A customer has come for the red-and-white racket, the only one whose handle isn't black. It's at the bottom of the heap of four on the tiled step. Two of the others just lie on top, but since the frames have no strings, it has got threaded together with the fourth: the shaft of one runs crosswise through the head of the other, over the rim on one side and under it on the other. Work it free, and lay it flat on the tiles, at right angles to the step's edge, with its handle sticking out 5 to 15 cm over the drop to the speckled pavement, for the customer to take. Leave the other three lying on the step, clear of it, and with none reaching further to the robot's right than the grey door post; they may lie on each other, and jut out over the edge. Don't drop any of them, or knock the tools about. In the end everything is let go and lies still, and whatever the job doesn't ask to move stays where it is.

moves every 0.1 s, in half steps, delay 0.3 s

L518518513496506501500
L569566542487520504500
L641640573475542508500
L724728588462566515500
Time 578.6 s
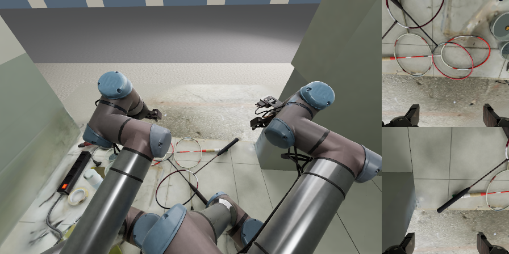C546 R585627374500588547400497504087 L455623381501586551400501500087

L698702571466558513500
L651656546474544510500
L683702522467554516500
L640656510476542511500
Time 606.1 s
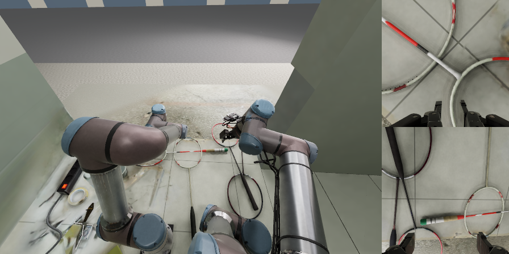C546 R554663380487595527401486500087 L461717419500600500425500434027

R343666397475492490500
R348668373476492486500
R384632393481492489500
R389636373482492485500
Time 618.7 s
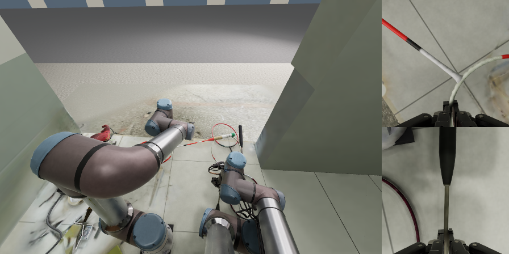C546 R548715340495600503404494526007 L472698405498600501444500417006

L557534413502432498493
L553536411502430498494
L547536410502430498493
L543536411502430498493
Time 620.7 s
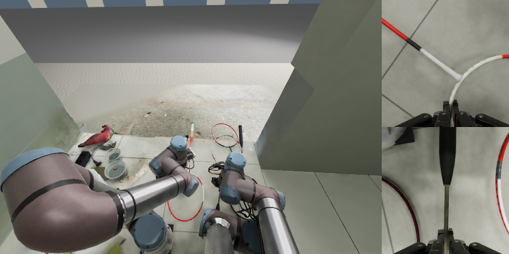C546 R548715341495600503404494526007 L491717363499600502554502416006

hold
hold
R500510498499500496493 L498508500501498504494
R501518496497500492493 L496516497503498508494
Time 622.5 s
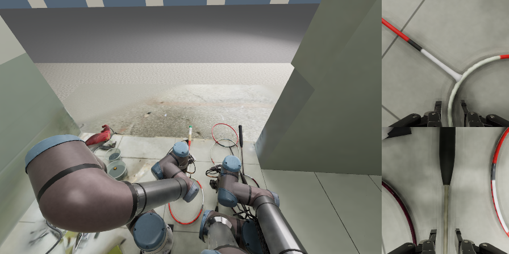C546 R548723340499600502404498527028 L490726361496600503556505417028

R500470500 L500468500
R500466500 L500464500
R500464500 L500460502
R500470498 L502468502
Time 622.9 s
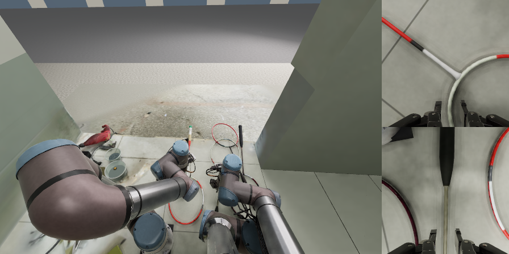C546 R548720340499600502404498527028 L490723361496600503556505417028

R500466498 L502464502
R500464500 L502462502
R500470500 L500468500
R498466500 L500464500
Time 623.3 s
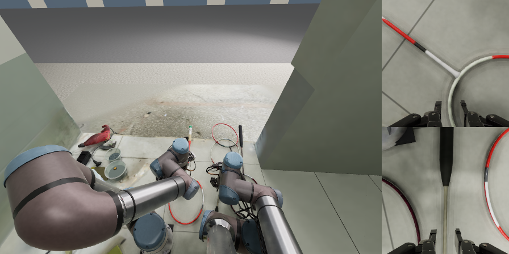C546 R548716340499600502404498527028 L490719361496600503556505417028

R498462500 L500460500
R498470500 L500468500
R498478500 L500476500
R500488500 L500484500
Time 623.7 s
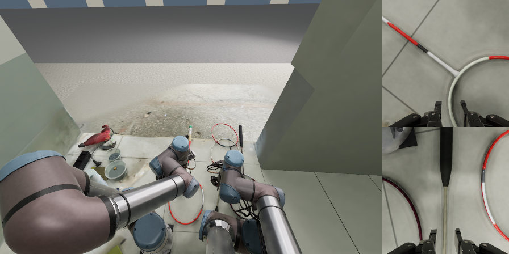C546 R548712340499600502404498527028 L490715361496600503556505417028

R500494500 L500490500
L500494502
L502496502
hold
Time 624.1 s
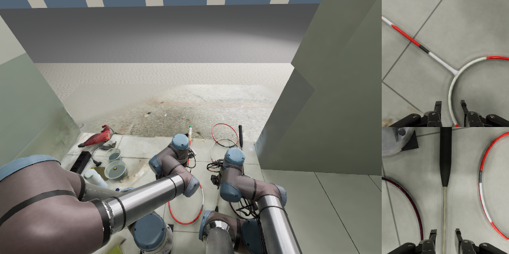C546 R548709340499600502404498527028 L490712361496600503556505417028

hold
hold
hold
hold
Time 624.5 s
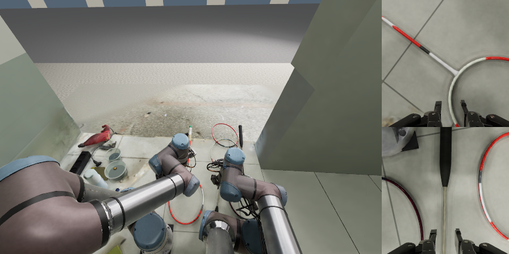C546 R548709340499600502404498527028 L490711362496600503556505417028

hold
hold
hold
hold
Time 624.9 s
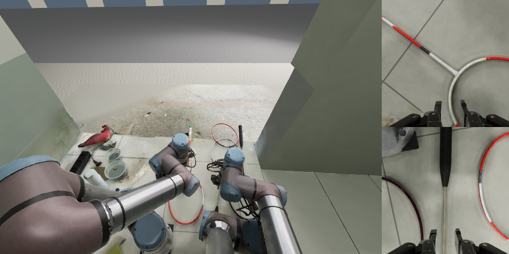C546 R548709340499600502404498526028 L490711362496600503556505417028

hold
hold
hold
hold
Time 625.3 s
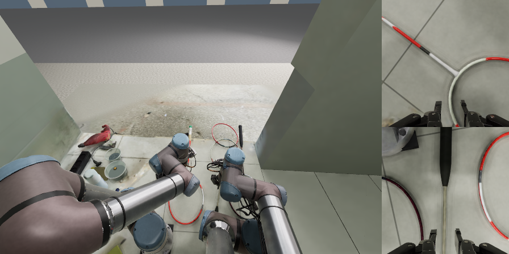C546 R548709340499600502404498527028 L491711362496600503556505417028

hold
hold
hold
hold
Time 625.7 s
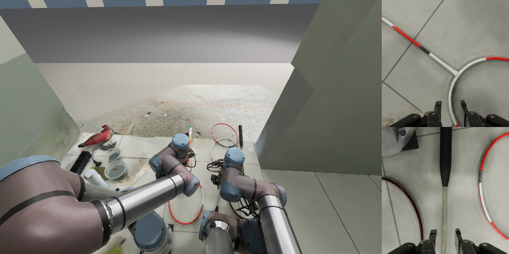C546 R548709340499600502404498527028 L490711362496600503556505417028

done
